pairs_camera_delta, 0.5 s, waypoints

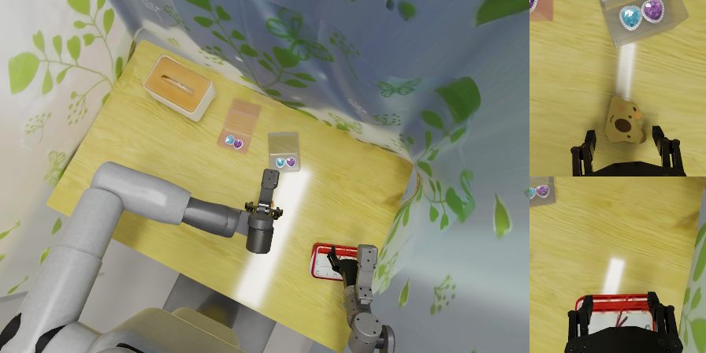R 227 207 959, 6 -52 85, 100 9 -2, 69. L -1 93 1037, 6 -15 99, 98 19 -3, 72. Camera 1096, 0 -16 -99

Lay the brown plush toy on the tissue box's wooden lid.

R: position x=+0 y=-1 z=+0 rotation rx=-0.1 ry=+0.0 rz=+0.0 grip=+1 | L: position x=-2 y=+4 z=+40 rotation rx=+0.1 ry=+1.0 rz=+3.1 grip=+1
